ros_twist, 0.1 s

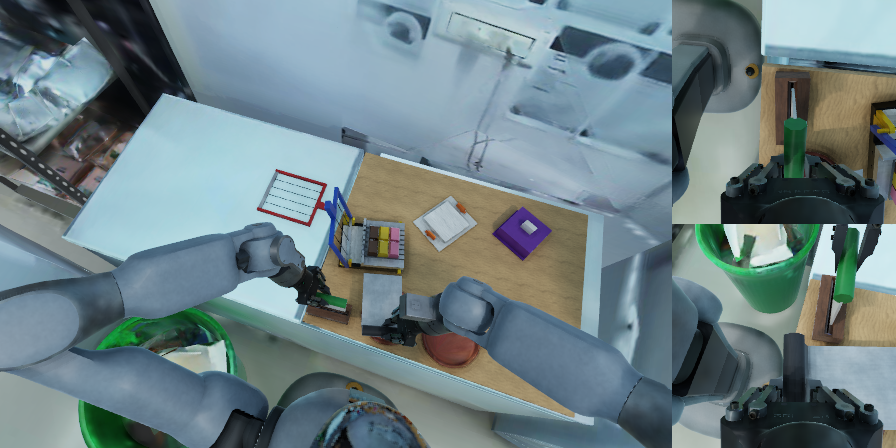R 268 -9 144, -15 37 -92, 97 25 -6, 24. L 296 146 151, 3 -42 -91, 100 8 -1, 22. Camera 104 57 1068, 39 14 -91, 33 -95 0

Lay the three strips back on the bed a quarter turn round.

right_twist: {linear: {x: 0.000, y: 0.000, z: 0.000}, angular: {x: 0.00, y: 0.00, z: 0.00}}
right_gripper: {position: 0.000}
left_twist: {linear: {x: -0.002, y: -0.001, z: -0.053}, angular: {x: 0.02, y: -0.08, z: -0.08}}
left_gripper: {position: 0.000}
